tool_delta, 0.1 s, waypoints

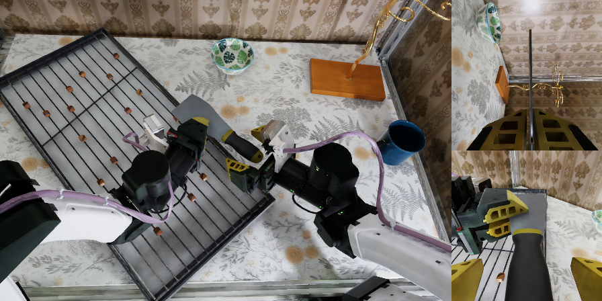R 76 559 310, -76 22 61, 62 1 78, 79. L -5 558 361, 47 3 88, 2 -100 2, 2. Camera 727, 6 88 48, 100 -7 0

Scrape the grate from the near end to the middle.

R499501500499501500501 L501500500500500499498
